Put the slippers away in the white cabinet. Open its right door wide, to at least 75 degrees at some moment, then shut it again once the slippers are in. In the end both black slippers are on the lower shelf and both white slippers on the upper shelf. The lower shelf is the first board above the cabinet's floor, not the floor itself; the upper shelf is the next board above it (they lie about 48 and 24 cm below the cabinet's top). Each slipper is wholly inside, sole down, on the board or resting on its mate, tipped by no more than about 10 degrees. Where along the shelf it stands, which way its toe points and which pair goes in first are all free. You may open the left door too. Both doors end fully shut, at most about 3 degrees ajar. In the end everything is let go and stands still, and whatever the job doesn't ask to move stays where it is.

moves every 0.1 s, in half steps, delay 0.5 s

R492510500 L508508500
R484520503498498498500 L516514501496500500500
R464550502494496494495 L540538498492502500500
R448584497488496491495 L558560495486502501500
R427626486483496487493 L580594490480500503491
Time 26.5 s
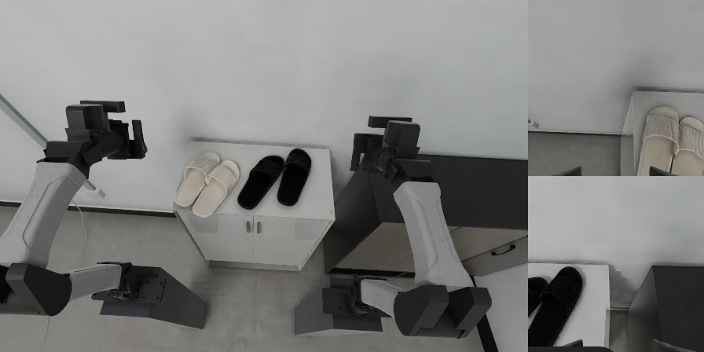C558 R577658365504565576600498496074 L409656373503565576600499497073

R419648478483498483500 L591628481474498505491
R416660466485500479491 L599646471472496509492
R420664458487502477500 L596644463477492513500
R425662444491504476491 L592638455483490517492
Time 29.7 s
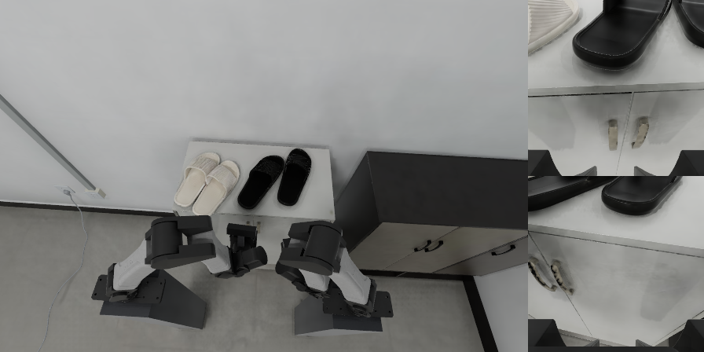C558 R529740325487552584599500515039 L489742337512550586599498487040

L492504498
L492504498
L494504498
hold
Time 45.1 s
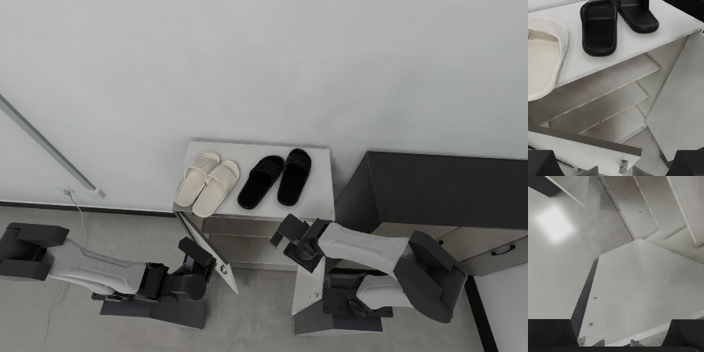C558 R542716305499599510554492584030 L464714309547556568583499444037

R413454488562456491500 L601456591506488504500
R419454486560460495500 L607462589508490504500
R437460491548472500500 L608474587508494504500
R450468494538480502500 L608480587510494504500
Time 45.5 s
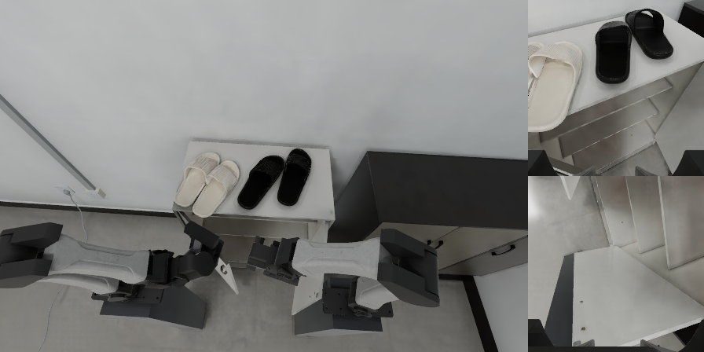C558 R530711302508595531527468591049 L469707321540553575588501453043

R468476502524490503500 L609488589512494503500
R476484503516494501500 L611492589514494503500
R482488501510494502500 L609496591516494501500
R484490499508494502500 L605496593518492499500
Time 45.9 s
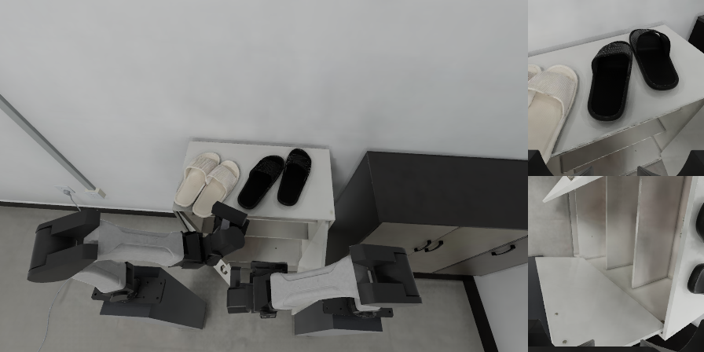C558 R519706298503583556501444583049 L485703335532552579591505460047

R484492497506494500500 L595498591518490499500
R484492495504496500500 L586500588518490499500
R486494497 L570500579516490497500
R492496498 L558500571516490497500
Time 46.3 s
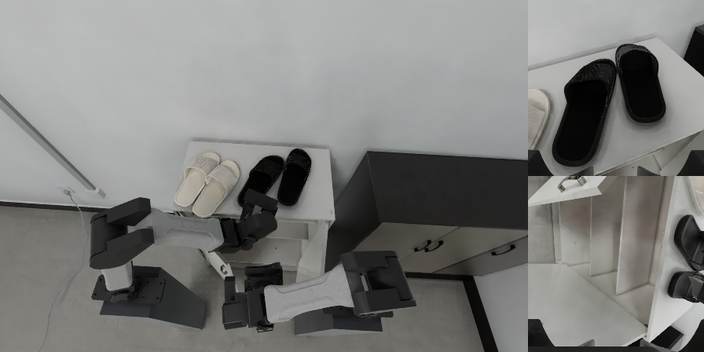C558 R516704298500576565498435576049 L505704347530549582592508461047

L545500564514490497500
L541500562512492497500
L535502558512492497500
L531502557510492496500
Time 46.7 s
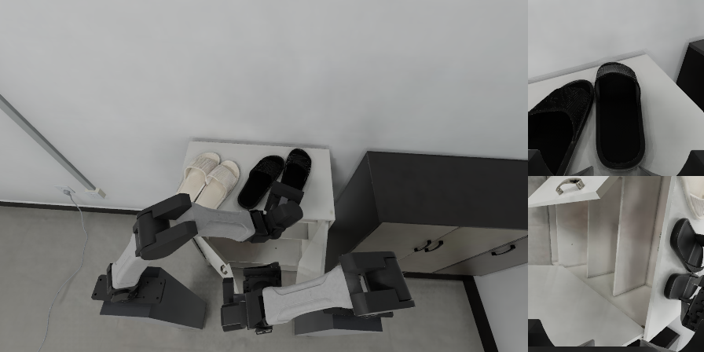C558 R514703298499575566497434575049 L524707358530543585593508463047

L527506555510492496500
L527506555510494496500
L518506549508494498500
L510504544506494500500
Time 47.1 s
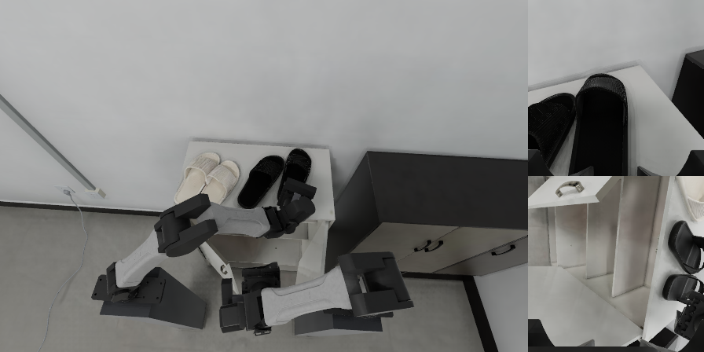C558 R514703298498574567497433574049 L535710366530537588593507465047

L502498534504494500500
L497492528504496500500
L495490524
L495490524
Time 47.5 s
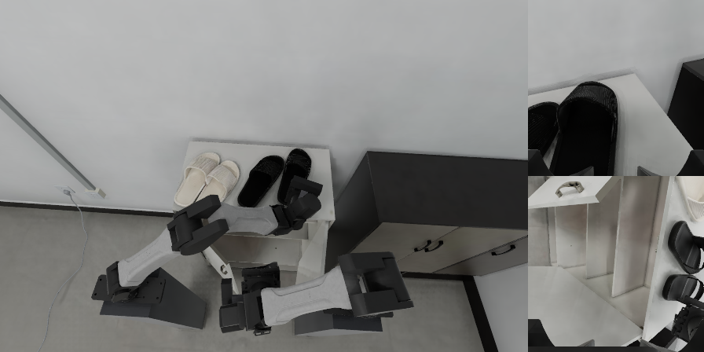C558 R514703298498574567497433574049 L540712370531533589594505466047

L495492522
L495492522
L495494520
L495498512
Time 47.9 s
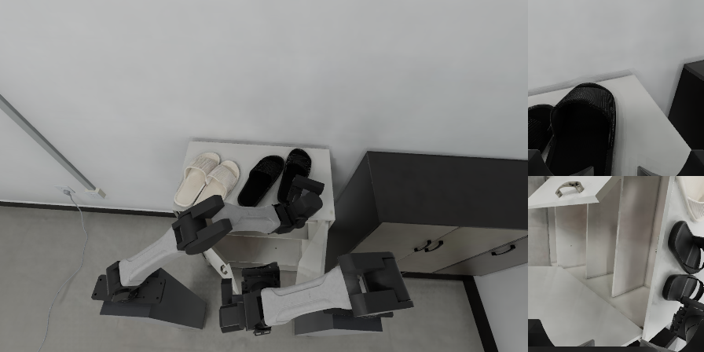C558 R514703298498574567497433574049 L542713372531532589594505466047

L498500504
hold
hold
hold
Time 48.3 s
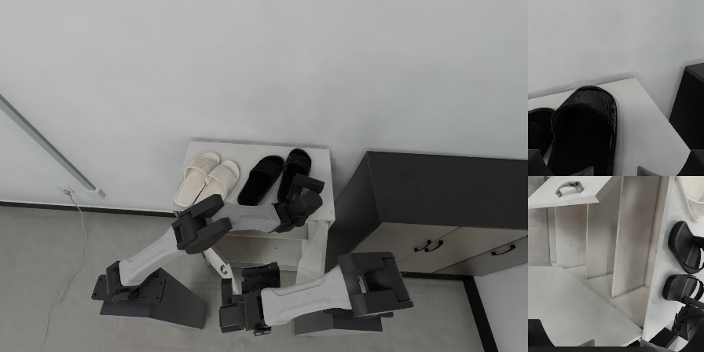C558 R514703298498574567497433574049 L542712374530532590594505467047

hold
hold
L504500510
L507500522500502500500
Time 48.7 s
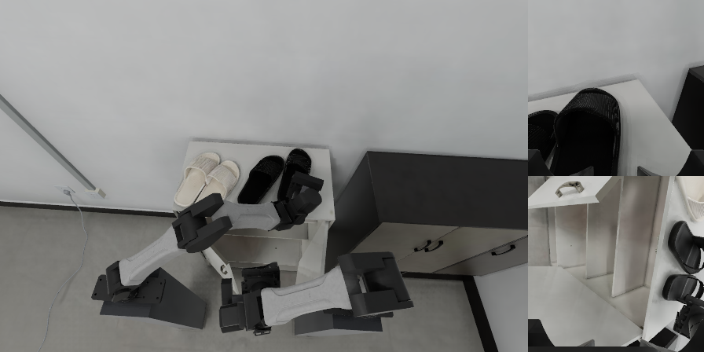C558 R514703298498574567497433574049 L541712375530531590594506467047

L512508543500504500500
L513516563498506502500
L513528567496508504500
L511534562496508504500
L512530537496508504500
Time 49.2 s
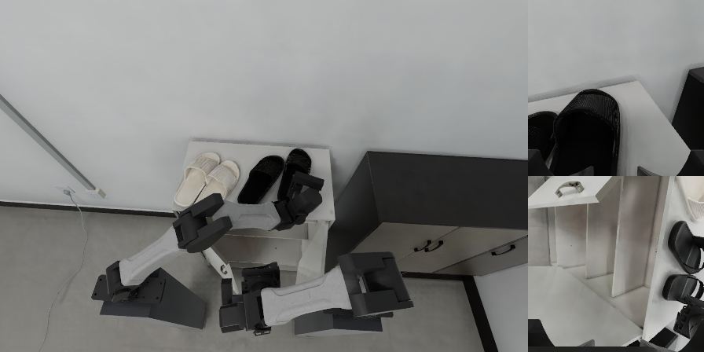C558 R514703298498574567497433574049 L542712376529531591594505468047

L515526517496508504500
L512516503496508502500
L510508498496508502500
L506506498496506502500
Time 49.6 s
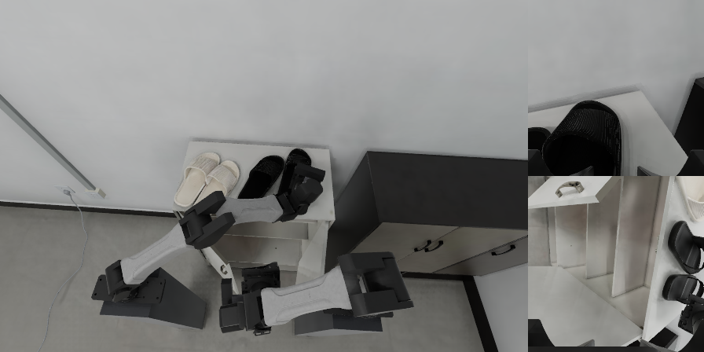C558 R514703298498574567497433574049 L544713386529529591595504468047

L504506498496506502500
L504508498496506502500
L502510498496506502500
L502508498496504502483
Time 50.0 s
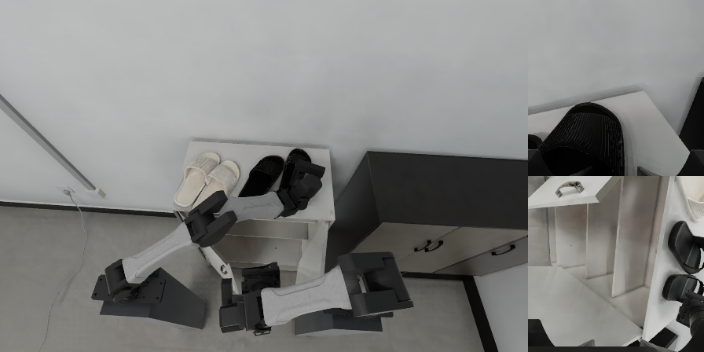C558 R514703298498574567497433574049 L545716390530530591594505467047

L500506500498502502483
L498504502500500500494
L498500502500500498506
hold
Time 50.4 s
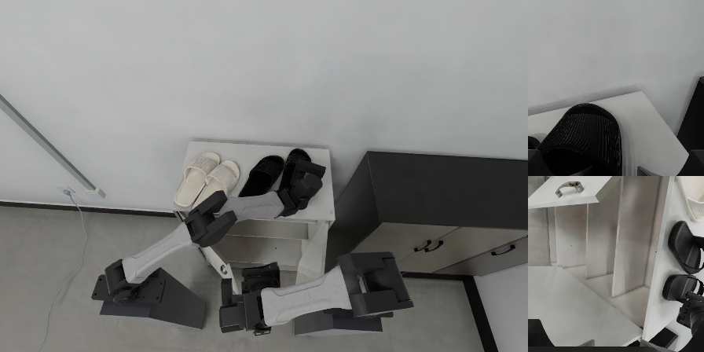C558 R514703298498574567497433574049 L546716390531530590594505466047

hold
hold
hold
L500502498500500500470
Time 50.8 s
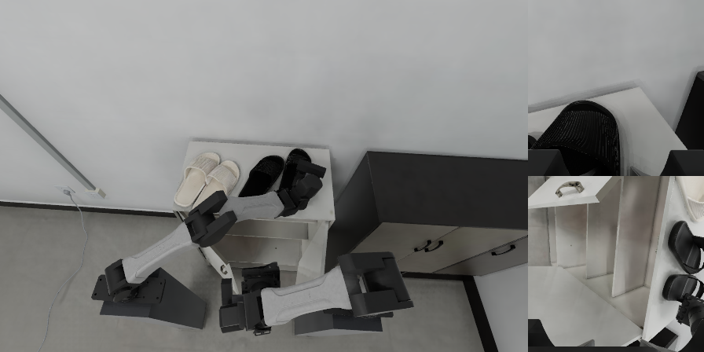C558 R514703298498574567497433574049 L546717389532532589593506464031

L498502498500500500470
L498502498500500500485
L498504498
hold
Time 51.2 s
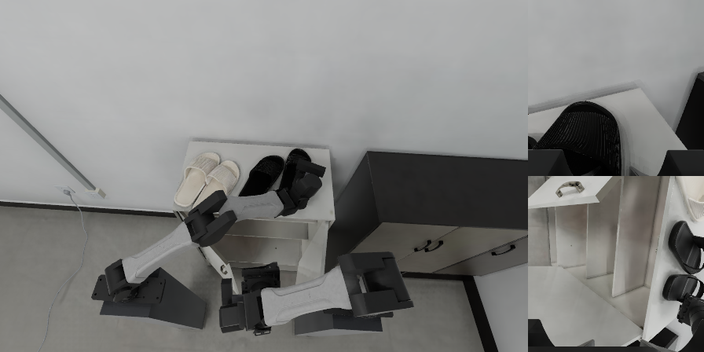C558 R514703298498575567497433574049 L546717390532531589593505465030

hold
L498492498
L498484500
L498464500
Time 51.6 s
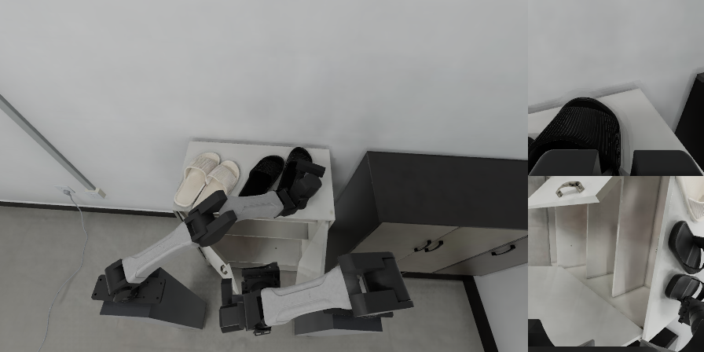C558 R514703298498575567497433574049 L546717390533531589593505464004

L500444500
L500436500
L502428502
L506430504
L508432504504498494497
L508432504504500494497
L510430505506498492497
